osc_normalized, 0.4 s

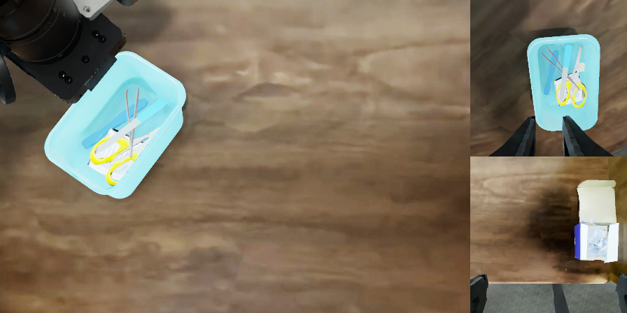R 275 -260 309, 47 -2 -88, -1 -100 2, 90. L 405 177 161, 15 -2 -99, -61 -79 -8, 19. Camera 148 -2 700, 30 8 -95, 2 -100 -8

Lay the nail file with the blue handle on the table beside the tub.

[0.000, 0.000, 0.000, 0.000, 0.000, 0.000, -1.00, 0.048, -0.072, -0.126, 0.006, 0.039, -0.069, 0.59]
